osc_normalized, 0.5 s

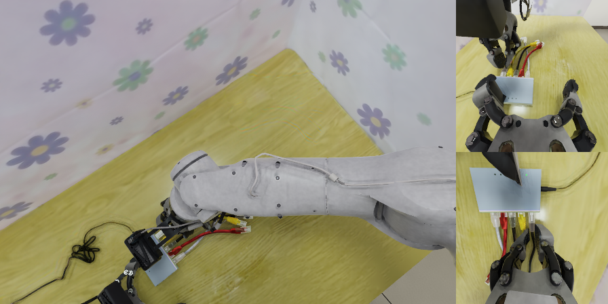R 472 10 20, 5 45 -89, 100 0 6, 10. L 389 74 50, 5 -97 -24, -100 -5 1, 120. Camera 364 -76 758, 21 -16 -96, -63 -78 -1

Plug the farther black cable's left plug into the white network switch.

[0.004, -0.074, 0.000, -0.013, -0.008, -0.013, 1.00, 0.000, 0.000, 0.000, -0.001, -0.001, -0.001, -1.00]
